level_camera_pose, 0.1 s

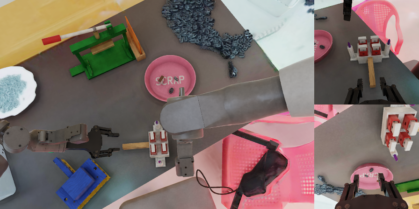R 25 724 209, -1 96 28, -100 1 -8, 39. L -165 769 146, 87 50 6, 7 1 -100, 36. Camera 855, -5 95 32, 100 6 0
R506681302499596528400501492039 L459692287587550506507501400036

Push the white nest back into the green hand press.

R514681306499596529400501492040 L464696286587550506507500400036
